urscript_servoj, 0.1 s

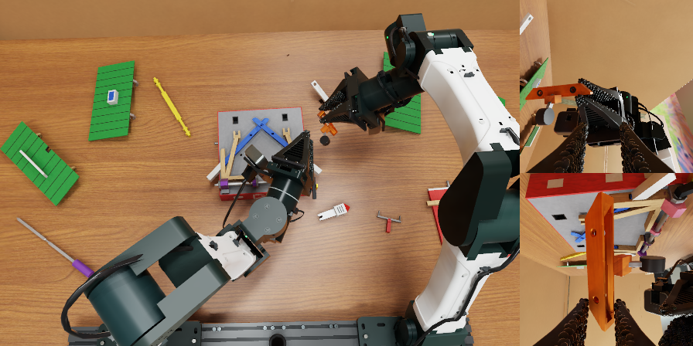R joints 4 121 105 -71 -49 97, 413 -102 185, 0 75 -66, -100 3 4, 19. L joints -51 110 36 80 -26 -104, 345 -58 204, 90 -42 10, 3 29 96, 26. Camera 67 33 789, 35 0 -94, -2 -100 0
servoj([0.0646, 2.1036, 1.8395, -1.2387, -0.8616, 1.6991]) # right
rq_move(205) # right
servoj([-0.8863, 1.9211, 0.6263, 1.3908, -0.4479, -1.8164]) # left
rq_move(187) # left

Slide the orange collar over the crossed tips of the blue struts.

servoj([0.0682, 2.0303, 1.8698, -1.2519, -1.0428, 1.7846]) # right
rq_move(240) # right
rq_move(186) # left
